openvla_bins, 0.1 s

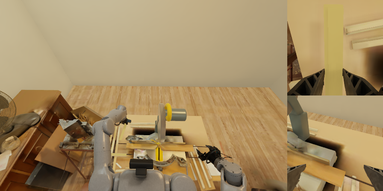R 421 379 908, -22 -18 96, 95 -25 17, 78. L -187 299 1277, 3 62 79, 98 13 -15, 23. Camera 1239, -2 -66 -75

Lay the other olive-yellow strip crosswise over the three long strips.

128 128 128 128 128 128 255 129 128 117 128 137 137 0
